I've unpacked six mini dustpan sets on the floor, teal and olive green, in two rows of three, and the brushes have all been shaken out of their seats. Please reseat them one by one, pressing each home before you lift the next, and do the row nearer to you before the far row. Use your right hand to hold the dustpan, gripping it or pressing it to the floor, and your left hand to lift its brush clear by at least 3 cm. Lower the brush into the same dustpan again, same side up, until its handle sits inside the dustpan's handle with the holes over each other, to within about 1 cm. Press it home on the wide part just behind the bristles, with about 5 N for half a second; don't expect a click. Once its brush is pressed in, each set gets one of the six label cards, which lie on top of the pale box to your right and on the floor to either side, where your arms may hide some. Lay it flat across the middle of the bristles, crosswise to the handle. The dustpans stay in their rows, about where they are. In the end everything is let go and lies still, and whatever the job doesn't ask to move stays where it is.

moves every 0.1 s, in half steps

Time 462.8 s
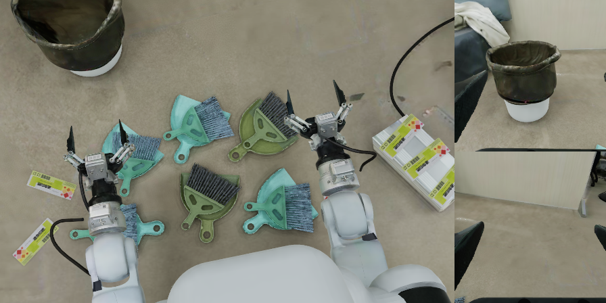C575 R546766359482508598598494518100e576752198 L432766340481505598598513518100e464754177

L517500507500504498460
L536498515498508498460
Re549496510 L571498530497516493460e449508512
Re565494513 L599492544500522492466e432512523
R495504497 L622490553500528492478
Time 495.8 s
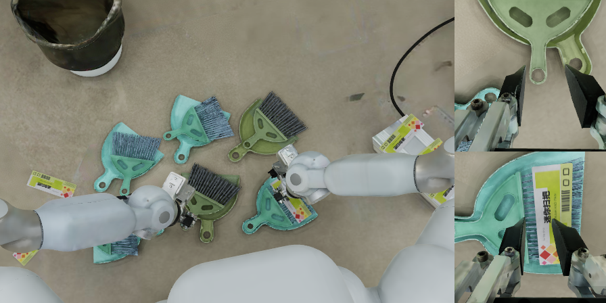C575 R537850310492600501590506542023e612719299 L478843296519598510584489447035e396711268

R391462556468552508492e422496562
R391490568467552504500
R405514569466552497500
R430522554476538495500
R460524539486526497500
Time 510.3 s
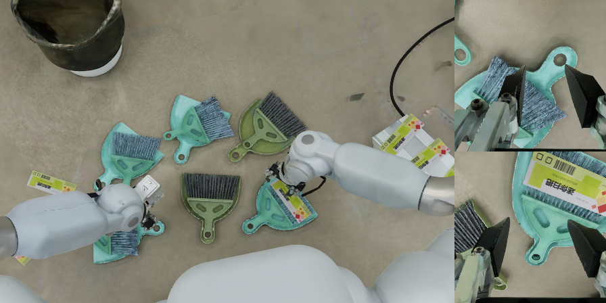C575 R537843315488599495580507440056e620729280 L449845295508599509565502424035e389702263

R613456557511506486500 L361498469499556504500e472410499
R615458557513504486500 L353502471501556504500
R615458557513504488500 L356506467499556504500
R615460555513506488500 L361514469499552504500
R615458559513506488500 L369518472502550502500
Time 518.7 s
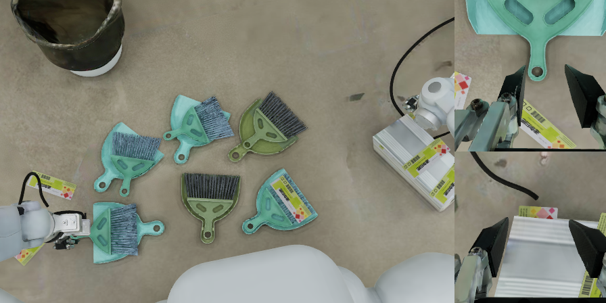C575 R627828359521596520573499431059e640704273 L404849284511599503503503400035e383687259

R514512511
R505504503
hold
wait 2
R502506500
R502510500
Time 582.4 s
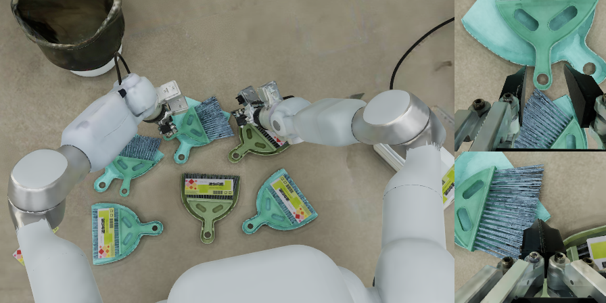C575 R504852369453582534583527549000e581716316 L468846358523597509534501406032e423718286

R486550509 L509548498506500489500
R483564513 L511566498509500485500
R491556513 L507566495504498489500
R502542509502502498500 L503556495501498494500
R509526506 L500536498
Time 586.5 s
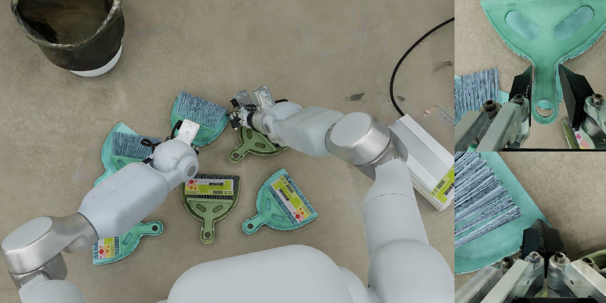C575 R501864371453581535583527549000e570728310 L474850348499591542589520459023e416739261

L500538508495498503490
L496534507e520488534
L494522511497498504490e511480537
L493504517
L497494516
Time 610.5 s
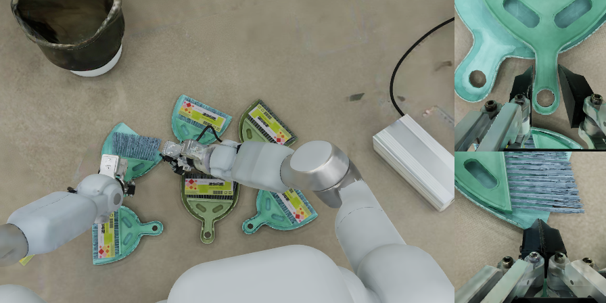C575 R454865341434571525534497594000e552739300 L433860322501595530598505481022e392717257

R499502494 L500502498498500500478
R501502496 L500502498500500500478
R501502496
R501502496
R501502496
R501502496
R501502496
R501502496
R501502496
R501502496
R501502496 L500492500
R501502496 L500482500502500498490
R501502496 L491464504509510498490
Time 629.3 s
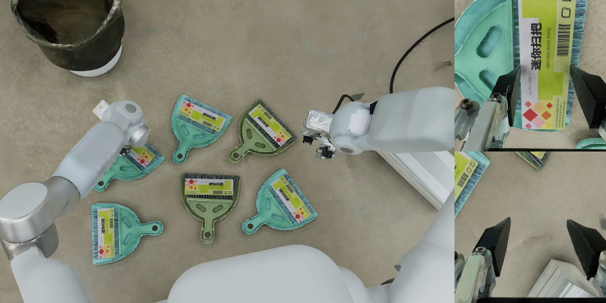C575 R563821339496598520533482593055e614673311 L436858348487599509569502572045e415728274

L503524495502506500500
L503516496
L500508500500502500514
L504502501500502500511
L502500500500500500507
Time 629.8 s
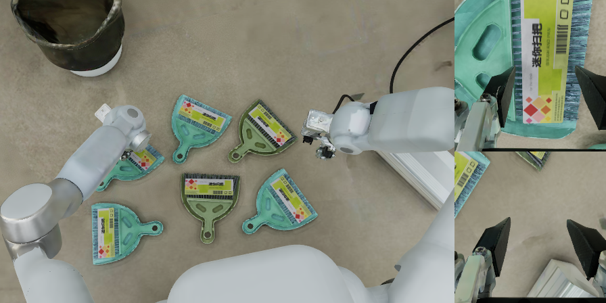C575 R563821339496598520533482593055e614673311 L436860347487599510570502571055e416729274

hold
hold
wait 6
L498488500
L496476497
L476450489
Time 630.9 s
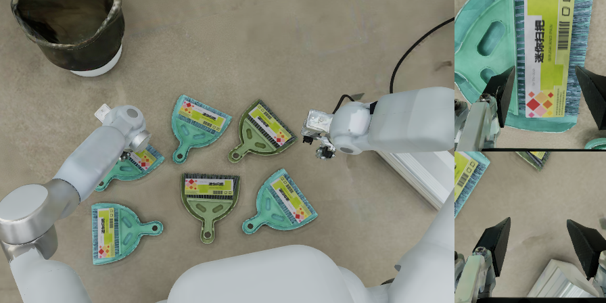C575 R563821339496598520533482593055e614673311 L435857345487599509570503571055e412727272

L459428480502502498500
L434424464505502497500
L422428452507502495500e403458414
L408440441507500495500e410462401
L407452433505500493500
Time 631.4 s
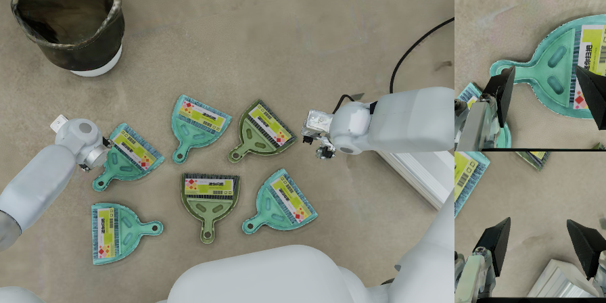C575 R563821339496598520533482593055e614673311 L415841334490598514570497571055e391716254

L404458428505502495500
L400458429507502497500
L401458432507502495500
L400460429505500495500
L399460433505500497500e471454409
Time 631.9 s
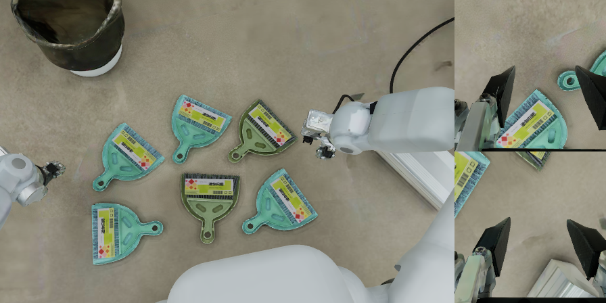C575 R563821339496598520533482593055e614673311 L388830317494598520571491570055e377702232

L405462436505500497500e480456417
L432472454
L454482466502500498500
L484490487
L489498492
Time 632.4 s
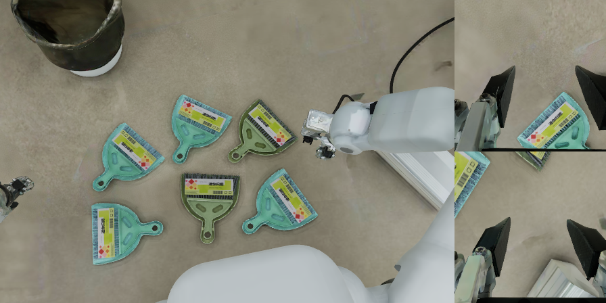C575 R563821339496598520533482593055e614673311 L375825308495597522571487570055e374695220

hold
hold
hold
hold
hold
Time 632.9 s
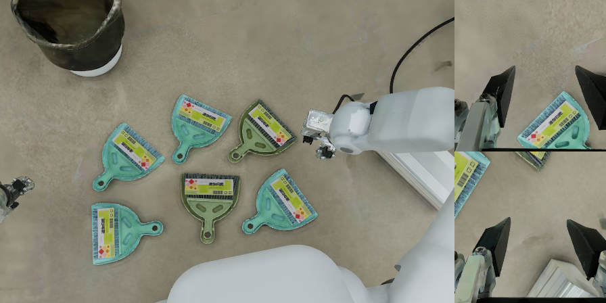C575 R563821339496598520533482593055e614673311 L376825308496597522571487569055e374695220

hold
hold
hold
hold
hold
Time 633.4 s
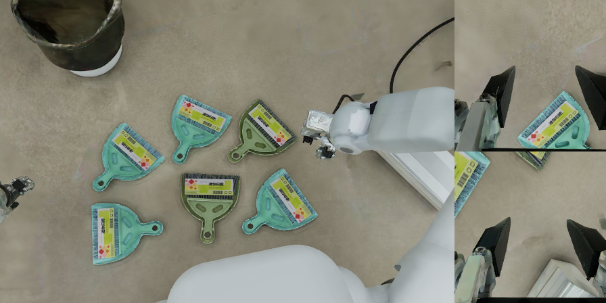C575 R563821339496598520533482593055e614673311 L376825308496597522571487569055e374695220

hold
hold
hold
hold
hold
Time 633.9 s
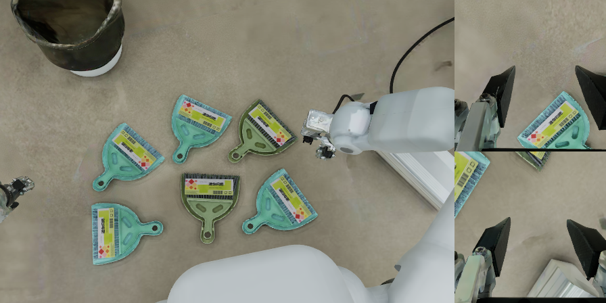C575 R563821339496598520533482593055e614673311 L376825308496597522571487569055e374695220

done
